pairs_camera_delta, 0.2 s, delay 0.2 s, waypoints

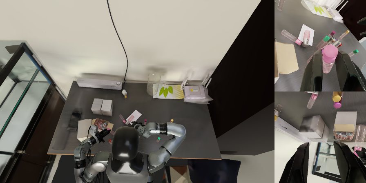R -44 221 946, -49 -2 87, -54 79 -28, 31. L -187 256 961, 74 -40 54, 63 15 -76, 17. Camera 1103, 1 -56 -83

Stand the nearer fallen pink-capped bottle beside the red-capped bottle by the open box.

R: position x=+20 y=+1 z=-3 rotation rx=+0.2 ry=+0.1 rz=+0.4 grip=+1 | L: position x=-35 y=+16 z=-12 rotation rx=+3.7 ry=-16.8 rz=+3.8 grip=-14
